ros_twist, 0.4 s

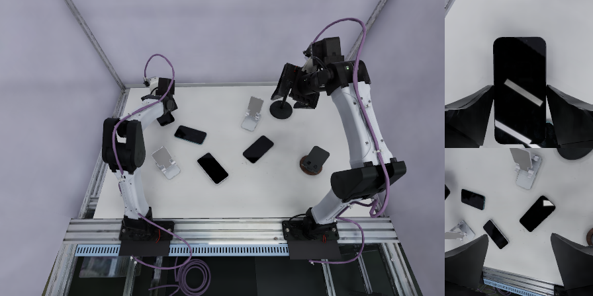R 377 -201 302, 58 28 -76, -7 -92 -39, 90. L 520 310 88, 61 48 -63, 56 -82 -9, 70. Camera -127 5 847, 50 2 -87, 0 -100 -2

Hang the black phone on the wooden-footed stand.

right_twist: {linear: {x: 0.021, y: 0.021, z: -0.009}, angular: {x: -0.08, y: 0.06, z: 0.00}}
right_gripper: {position: 0.090}
left_twist: {linear: {x: -0.034, y: -0.102, z: 0.020}, angular: {x: 0.15, y: -0.15, z: -0.29}}
left_gripper: {position: 0.029}
